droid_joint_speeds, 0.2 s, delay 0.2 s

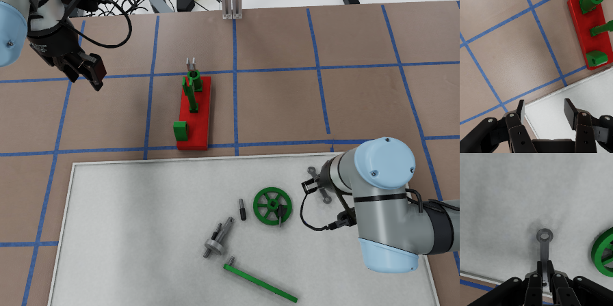R joints 94 -83 139 -162 -87 -196, 427 -196 45, 24 8 -97, -35 94 -1, 10. L joints -84 -104 -90 -76 91 30, 599 304 237, 0 0 -100, -42 -91 0, 57. Camera 176 -4 792, 41 2 -91, -2 -100 -4

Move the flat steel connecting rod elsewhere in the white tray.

[0.00, 0.07, 0.02, -0.09, 0.00, 0.00, 1.00, 0.00, 0.00, 0.00, 0.00, 0.00, 0.00, 0.35]
